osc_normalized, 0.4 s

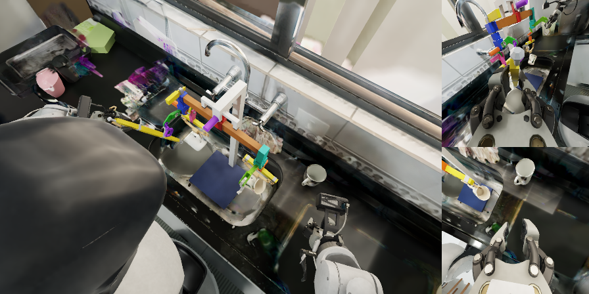R 417 -311 205, 58 28 -77, 43 -90 -1, 27. L 295 323 252, 58 -81 3, -78 -57 -25, 14. Camera 149 -174 931, 35 28 -89, 62 -78 0

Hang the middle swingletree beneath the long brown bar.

[0.000, 0.000, 0.000, 0.000, 0.000, 0.000, 0.54, -0.103, -0.287, 0.016, -0.399, 0.174, -0.075, 1.00]
